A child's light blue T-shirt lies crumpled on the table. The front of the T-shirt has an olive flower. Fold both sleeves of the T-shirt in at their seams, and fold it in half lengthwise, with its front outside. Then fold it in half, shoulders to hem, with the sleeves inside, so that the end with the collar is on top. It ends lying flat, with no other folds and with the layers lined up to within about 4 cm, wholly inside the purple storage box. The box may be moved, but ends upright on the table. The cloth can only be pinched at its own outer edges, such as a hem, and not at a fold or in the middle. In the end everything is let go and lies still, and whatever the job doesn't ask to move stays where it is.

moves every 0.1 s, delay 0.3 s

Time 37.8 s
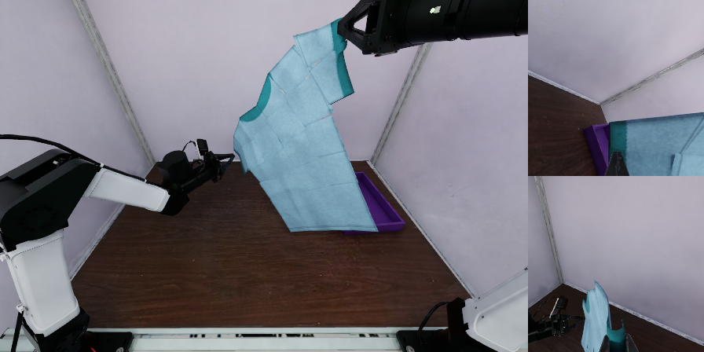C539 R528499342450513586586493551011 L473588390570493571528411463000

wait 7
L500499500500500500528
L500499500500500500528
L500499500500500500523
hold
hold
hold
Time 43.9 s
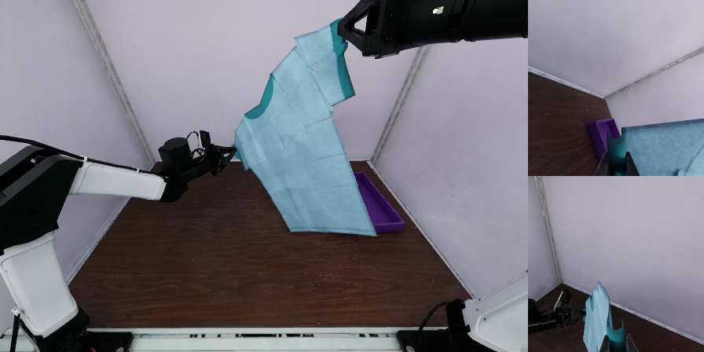C539 R528499339452512587587492549011 L474580391572502570535412466011

R523494487502508504490 L482508470485488519490
R522496485502506505490 L480488464490489518490
R523497484502505505490 L479476463494489516490
R524498483502504506490 L477475462495489517490
R519496488502504506490 L481488471495491514490
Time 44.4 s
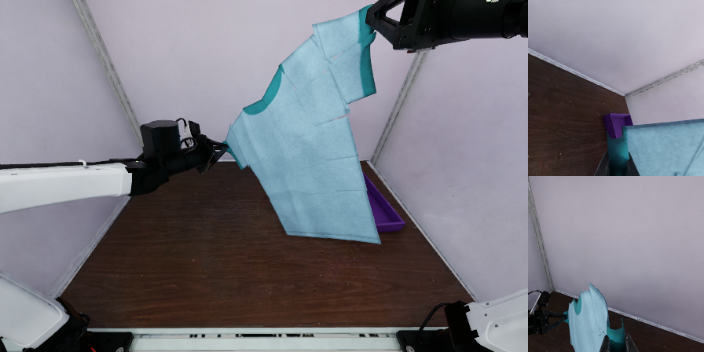C539 R534496332458506590590494543011 L469574380561522576553417481011

R518498489501502506490 L480492471495491514490
R516501488501501506490 L479493469496491514490
R513505487500499504490 L480490467497492514490
R514506485500497505490 L480480463500493513490
R516504485501496506490 L477476463501493513490
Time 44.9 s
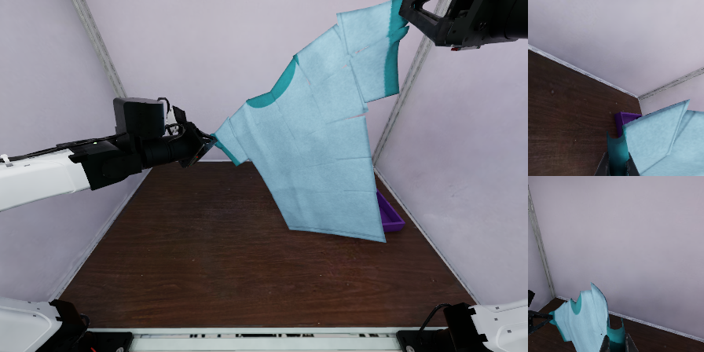C539 R541494327458502591591498542011 L464563370551530580564424488011

R514508485500492507490 L477479461502493513490
R512510483500488507490 L477481460501492514490
R509511483500482508490 L476484460502492514490
R505513482501479507490 L476484462502492514490
R503515483501475507490 L474487463503493514490
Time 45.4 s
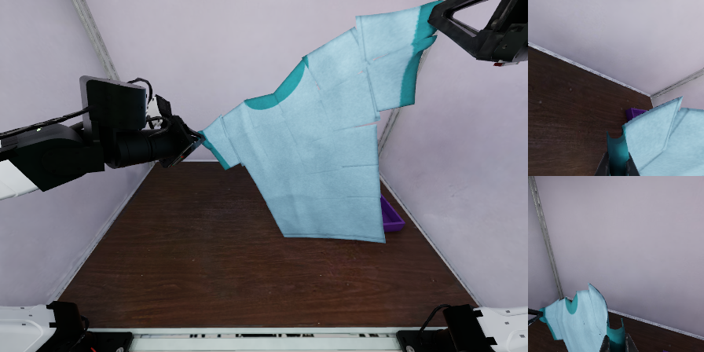C539 R547496321454498589589501546011 L460555358542536583574433491011

R498515481501472507490 L474487464504493514490
R494518479501472507490 L474487462506495514490
R491519474501472507490 L475486461507496513490
R489521471501473507490 L475486460508497513490
R490523473502476507490 L474485461509497513490
